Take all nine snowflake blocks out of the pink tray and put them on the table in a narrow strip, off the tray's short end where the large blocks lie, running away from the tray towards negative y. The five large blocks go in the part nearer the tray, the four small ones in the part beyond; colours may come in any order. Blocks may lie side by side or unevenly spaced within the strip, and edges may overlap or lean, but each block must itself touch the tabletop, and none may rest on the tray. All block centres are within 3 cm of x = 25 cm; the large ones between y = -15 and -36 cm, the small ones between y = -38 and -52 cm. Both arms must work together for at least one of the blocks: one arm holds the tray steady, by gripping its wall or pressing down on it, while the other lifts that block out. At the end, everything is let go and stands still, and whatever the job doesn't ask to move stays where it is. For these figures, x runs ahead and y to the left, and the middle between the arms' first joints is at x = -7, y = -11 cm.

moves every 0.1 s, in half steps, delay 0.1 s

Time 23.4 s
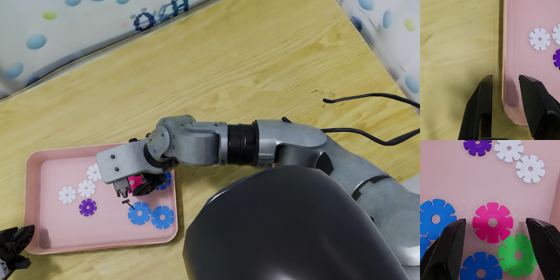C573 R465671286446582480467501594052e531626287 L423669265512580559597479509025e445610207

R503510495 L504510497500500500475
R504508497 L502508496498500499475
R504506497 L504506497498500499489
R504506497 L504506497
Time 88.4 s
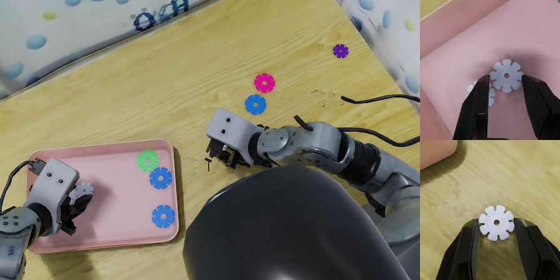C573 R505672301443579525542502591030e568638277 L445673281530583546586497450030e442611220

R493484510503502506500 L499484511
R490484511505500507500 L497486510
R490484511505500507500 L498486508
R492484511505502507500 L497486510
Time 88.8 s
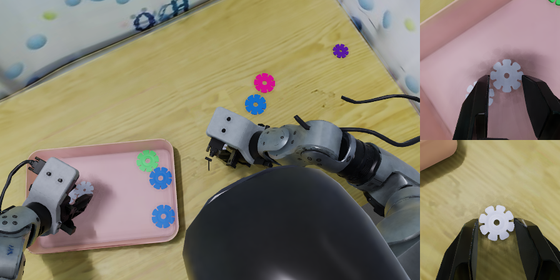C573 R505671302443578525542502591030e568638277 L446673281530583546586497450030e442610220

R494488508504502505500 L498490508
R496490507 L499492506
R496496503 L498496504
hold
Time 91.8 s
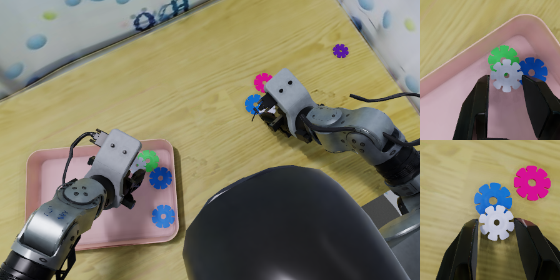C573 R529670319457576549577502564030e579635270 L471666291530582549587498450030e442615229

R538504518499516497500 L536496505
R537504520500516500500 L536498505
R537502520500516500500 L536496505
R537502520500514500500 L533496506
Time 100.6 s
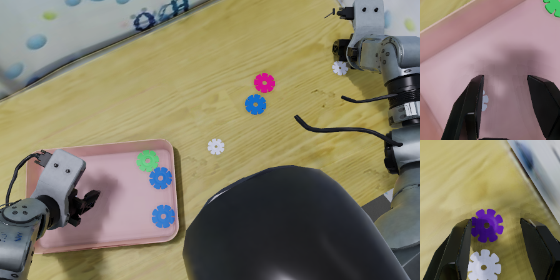C573 R570674353504583555600500492041e572626287 L447672282527586544589496455041e442611221

R495490513 L474502493
R495490513 L473504491
R495490513 L472504490498494504500
R495490513 L473504491498494504500
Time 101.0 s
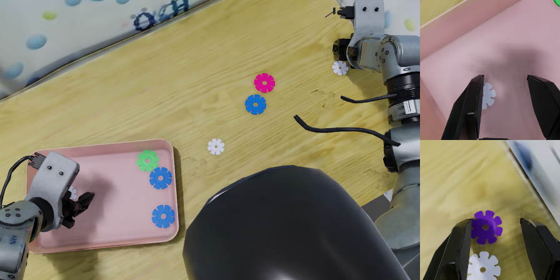C573 R570674353504583556600500492041e571626288 L445673282526586544589496455041e442611221

R497494510 L475502491
R499498506502502501500 L475502491
R499498506 L477502492
R499498506 L477502492
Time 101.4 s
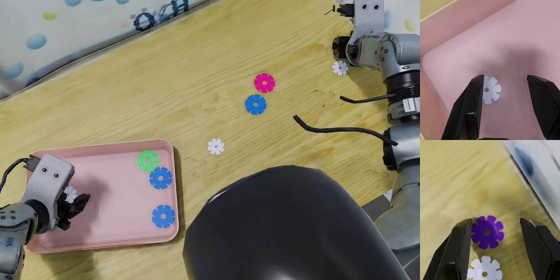C573 R570674354504582556600501492041e571625288 L443673281526586544590496456041e442611221

R497498505 L479502493
R497498505 L480504494
R497500505 L480504494
L483504493
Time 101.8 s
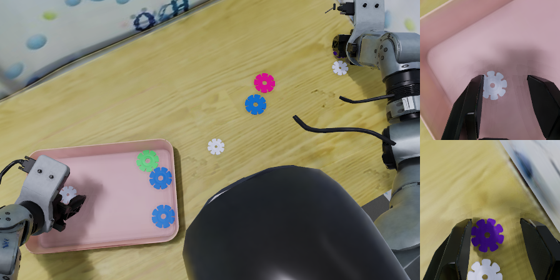C573 R570673355504582557600501491041e571625288 L441674281525586544590497456041e442611221

L483502493
L483504493
L483504493
R499502502 L483504493
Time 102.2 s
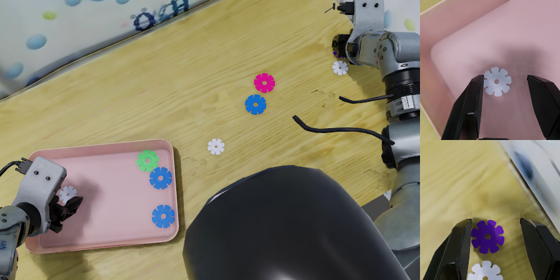C573 R570674355504582557600501491041e570625289 L440674280525586544590497456041e442611221

L483502493
L485502494
L488502496
L490502497
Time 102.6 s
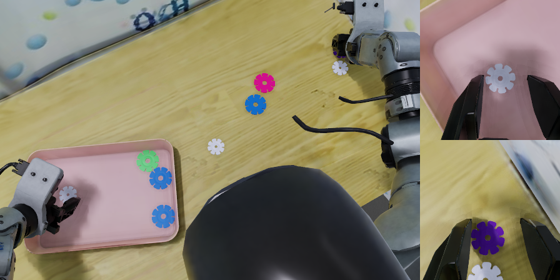C573 R570674355504582557600501491041e570625289 L438674280525586544590497456041e442611221

L491502495
L490500497
L492500498
L492498498
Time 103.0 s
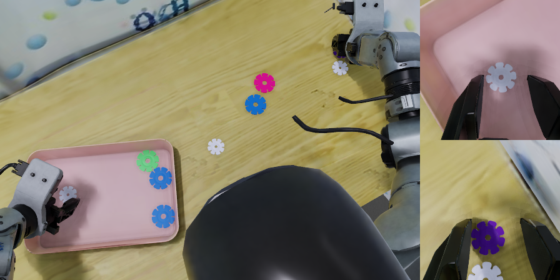C573 R570674355504582557600501491041e570625289 L438675279524586544590497457041e442612221

L496498498
hold
hold
hold
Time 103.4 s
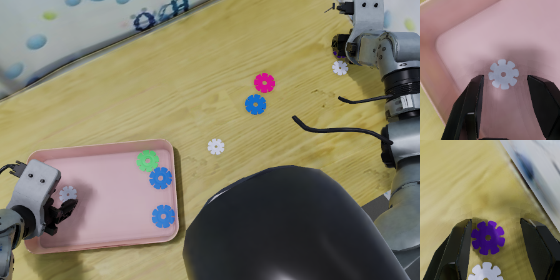C573 R570674355504582557600501491041e570625289 L437675279524587544590497457041e442611221

hold
R500496500
R500492500
R500494500
R502494501
R504494502
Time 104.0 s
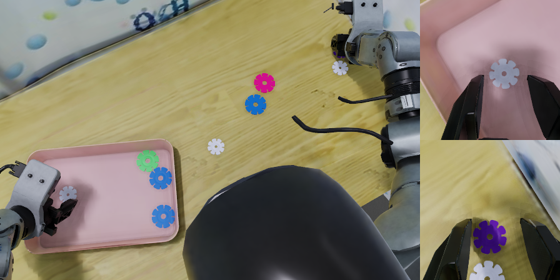C573 R569674355504582557600501492041e570625289 L437675279524587544590497457041e442611221

R504494502
R504496502
R504496502
R502496501
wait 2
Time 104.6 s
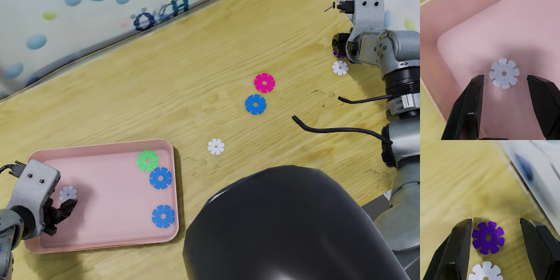C573 R570673355504582557600501492041e570625289 L437675279524587544590497457041e442611221

hold
hold
R497502489 L499504502
R491502479 L501506503
R485502476 L501508503
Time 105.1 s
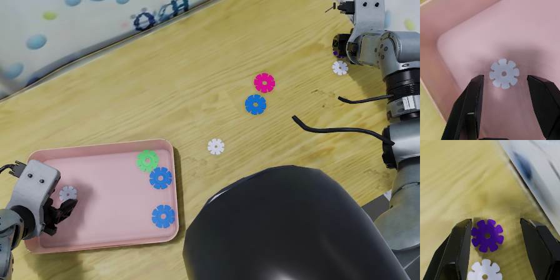C573 R570673354505582557600500491041e571626288 L437675279524586544590497457041e442612221

R482500484 L501508503
R489504490 L501508503
R492510494 L502508501
R496518495 L502512501
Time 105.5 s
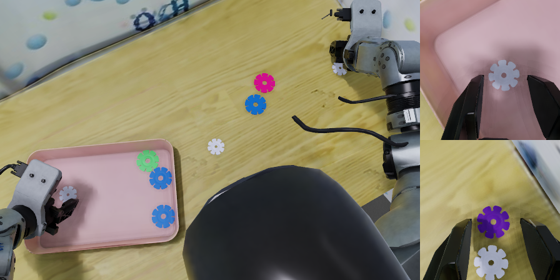C573 R568674351504582557600501492041e572628285 L437676279524586544590497457041e442612221

R496520498 L502518501
R499520497 L500518500
R500516496498500499495 L500512500497500501495
R500510496498500499495 L500506500497500501495
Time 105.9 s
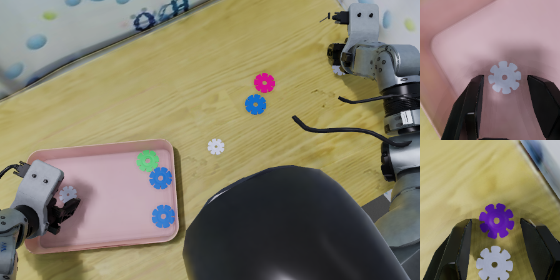C573 R568675352504582558600502491040e571629285 L437677280524586545590497457040e442613222

R501510494496500498495 L501506498498500499495
R498510495496500498495 L504506497498500499495
R498510495496500500495 L504506497498500499495
R497510494497500501495 L505506498498500499495
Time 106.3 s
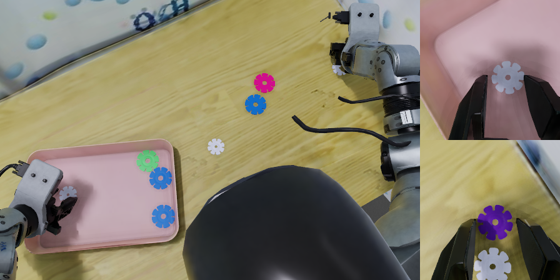C573 R568675352505581558600501490032e571629285 L437677280523586545590498457032e442614222

R497510492497500501495 L502506496498498499495
R497508494497500501495 L502506496498500499495
R497508492496500500495 L502506496498500499495
R499508493496500500495 L504506497498500499495
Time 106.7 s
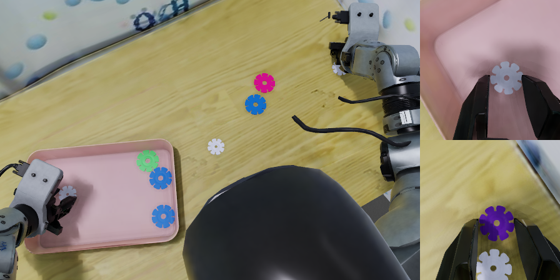C573 R568675352505581558600501490030e571629285 L437677280523586545590498457030e442614222

R498506495497500501508 L504506497498500499508
R499494497 L504494497
R499482497 L505480498
R499472497 L504470500
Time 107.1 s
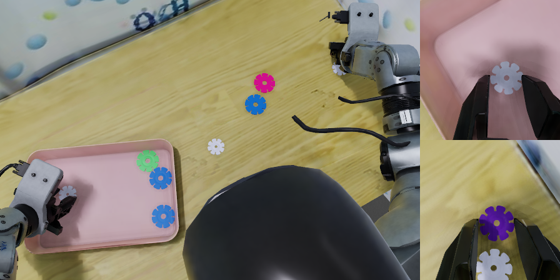C573 R568675352505582557600501491030e571629285 L437677280523587544590498457030e442613222

R502462505 L500460504
R504456514 L500458513
R505462516507502499500 L498468512
R503472515507502499500 L499478511
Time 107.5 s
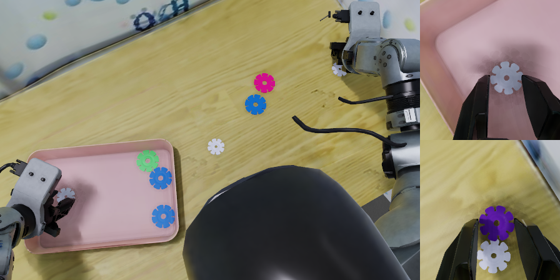C573 R567672350504584554600500492030e571628286 L438674279523588542590496457030e442611221

R503476515507502499500 L494482511
R504476518509502500500 L494484511
R502478517508502502500 L494484511
R504478518509502500500 L493484510
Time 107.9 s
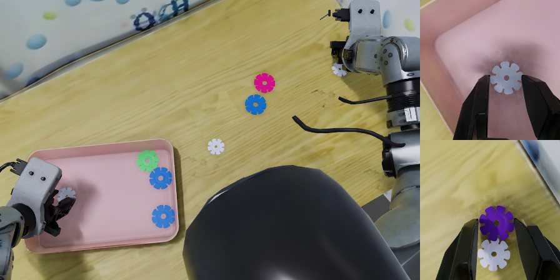C573 R568672350505584554600500491030e572628286 L438673279523588542590496457030e442610221

R502484513506500501500 L495488509
R503490508 L499492506
R500494504 L498496504
hold
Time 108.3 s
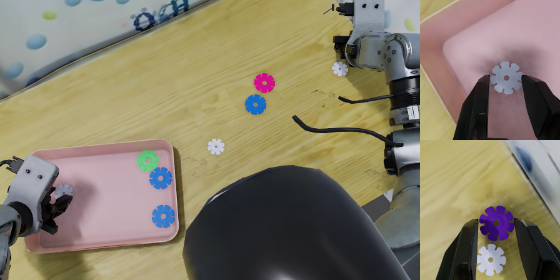C573 R568669352505582556600501491030e572627286 L437672280523587544590497457030e442610221

hold
hold
L510498503
L521496507
R501502498 L532496508
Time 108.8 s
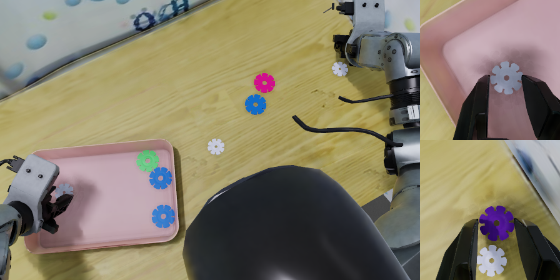C573 R568669352505582556600501491030e572627286 L438671280523587544590498457030e442610221

R501502498 L534496509
R500502500 L534496509
R501504498 L534496509
R501504498 L537498508498502499500
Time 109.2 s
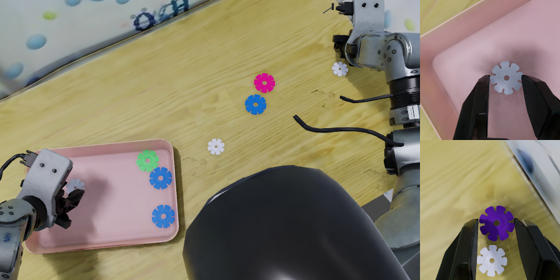C573 R568669352504582556600501491030e572627286 L444670282522587544590498457030e441609221

L537498508
L537498508
L539498507
R501504498 L541498508
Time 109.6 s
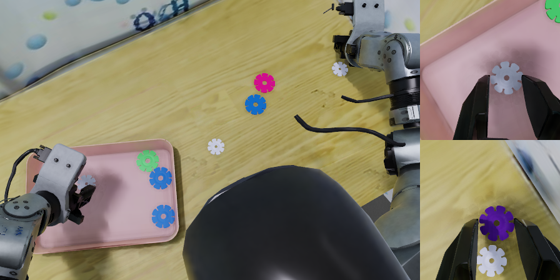C573 R568670352504582556600501491030e572627286 L448669284522587544590499457030e441610222

L539498507499504497500
L538498509
R498502499 L537498508
L538498509
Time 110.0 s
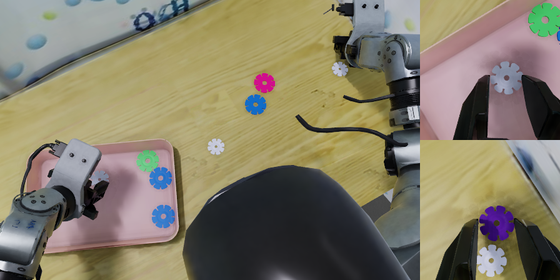C573 R568670352504582556600501491030e572627286 L454668286523587544590498456030e441611224

R500502500 L537498508
L537498506
R500502500 L537498506
L539498507
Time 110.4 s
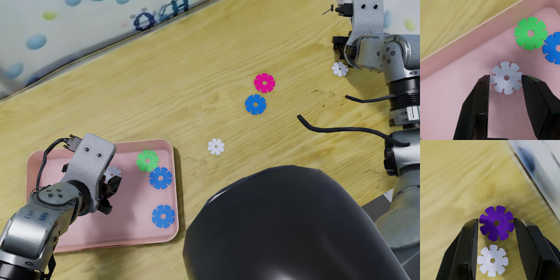C573 R568670352504582556600501491030e572627286 L460668287523587544590498456030e442613226

R501502498 L538498509
R501504498 L537498506498504499500
L537496506
L537496506
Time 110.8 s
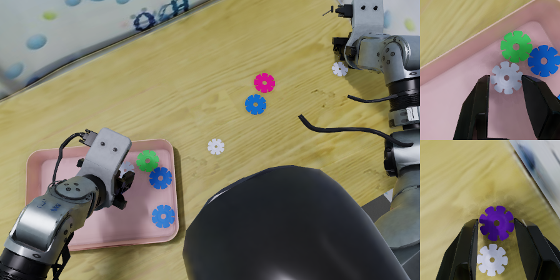C573 R568671352504582556600501491030e572627286 L466667290524587544589498455030e442615230

L537498506
L537498506
R500502500 L537496506
L537496506
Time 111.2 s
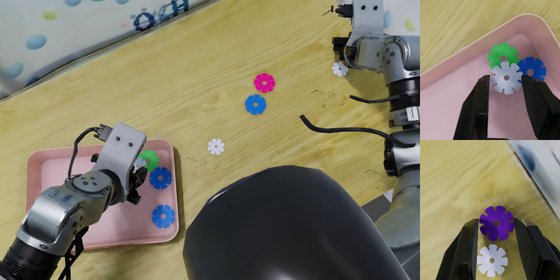C573 R568671352504582556600501491030e572627286 L472666291524587544589498455030e443617234

L537496506498504499500
R500502500 L537496506
L537498506
R501502498 L537500506
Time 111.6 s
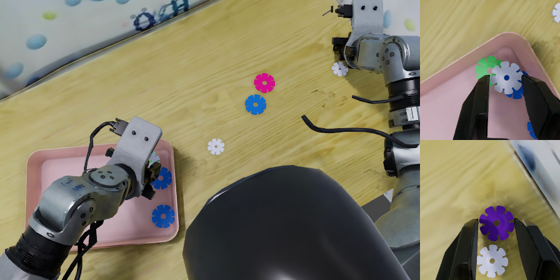C573 R568671352504583556600501491030e572627286 L477665293524587544589498454030e445620238

R500502500 L536500505498504499500
L537502503
L537504503
R500502500 L538504504
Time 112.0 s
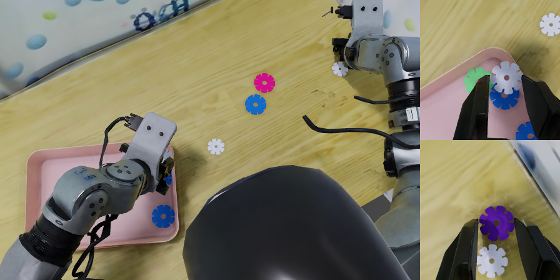C573 R568671351504583556600501491030e572628286 L483665295525586544589498454030e447622242

L536504505
L537506506
L537506506497504501500
L537504506
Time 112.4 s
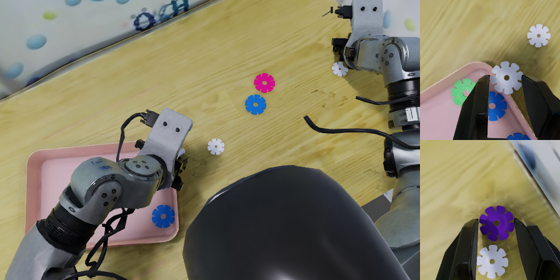C573 R568671352504582556600501491030e572628286 L488665296525587543589498454030e450624245

R501502498 L534504504
L534508504
L537508506500504500500
R498500499 L538510509
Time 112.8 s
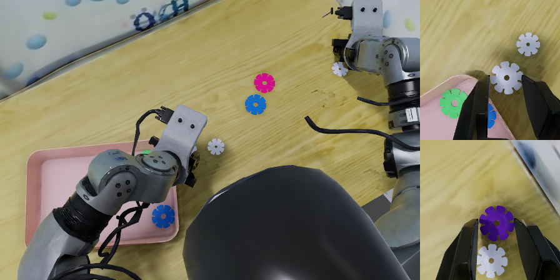C573 R568672351504583556600501491030e572628286 L493666298524587543588498453030e453625249

R500502500 L538510509
L537510508
L537510508500504500500
L537510508
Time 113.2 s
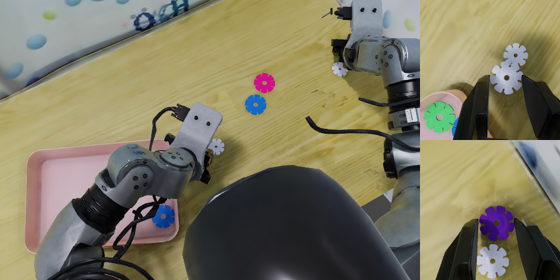C573 R568672351504582556600501491030e572628285 L500668299526587542588497452030e457628253

R500502500 L534510509e531520514
L533510511e534520513
R500502500 L531510510
L534510509501504503500
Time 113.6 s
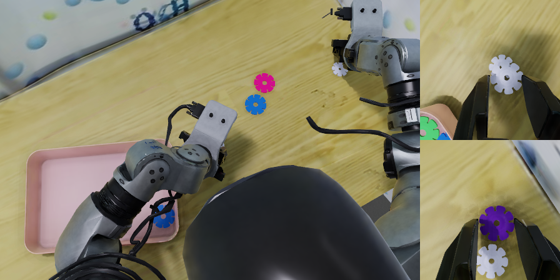C573 R568672351504583556600501491030e572628285 L505669300527587542588496452030e461630255

R498502499 L535512507
L539510507
L537508508
L536508510502506501500
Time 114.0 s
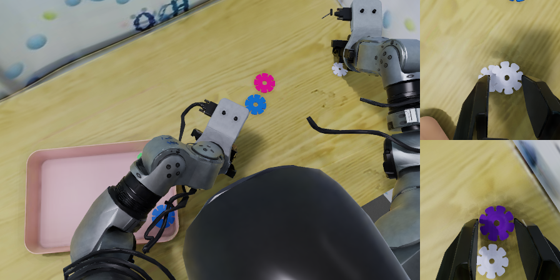C573 R568672351504583556600501491030e572628285 L510672302526588541588497452030e466631257

R500502500 L536508510
L537512508
L537514506
L537514508
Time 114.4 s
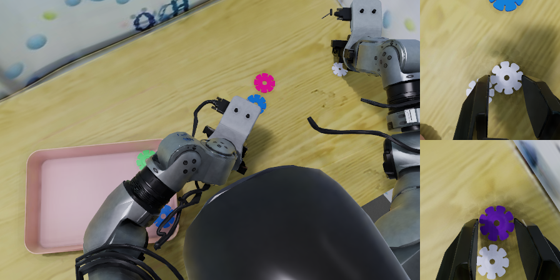C573 R568672351504582556600501491030e572628285 L514674304525588541587497452030e470632259

L530510507
R500508500 L520510504
R500514500 L513512500
R501516498 L514510499
